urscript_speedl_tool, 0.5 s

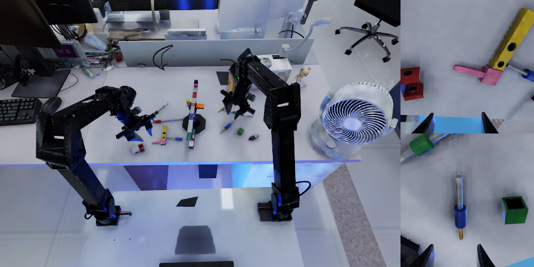R 128 764 587, -18 97 -18, 72 0 -70, 35. L -227 762 478, 32 95 -3, 86 -28 42, 38. Camera 835, -1 84 54, 100 1 0

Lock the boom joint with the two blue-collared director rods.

speedl(in_tool([0.000, 0.000, -0.001, 0.00, 0.00, 0.00]), a=5) # right
rq_move(150) # right
speedl(in_tool([0.007, 0.045, 0.018, -0.25, -0.04, 1.14]), a=5) # left
rq_move(144) # left
